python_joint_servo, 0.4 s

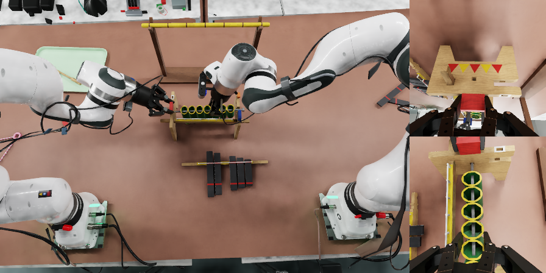R joints -9 44 63 -116 -45 142 -8, 377 -11 129, -1 26 -96, 100 -6 -3, 39. L joints 5 8 -39 -142 -81 146 -50, 383 157 149, -3 -71 -71, 100 -4 0, 41. Camera -90 16 1039, 36 1 -93, -3 -100 -2
right.servo_j([-0.164, 0.762, 1.096, -2.029, -0.792, 2.482, -0.145])
right.gripper.move(0.039)
left.servo_j([0.085, 0.135, -0.682, -2.480, -1.408, 2.557, -0.871])
left.gripper.move(0.041)

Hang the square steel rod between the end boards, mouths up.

right.servo_j([-0.139, 0.782, 1.077, -2.007, -0.794, 2.488, -0.140])
right.gripper.move(0.000)
left.gripper.move(0.000)
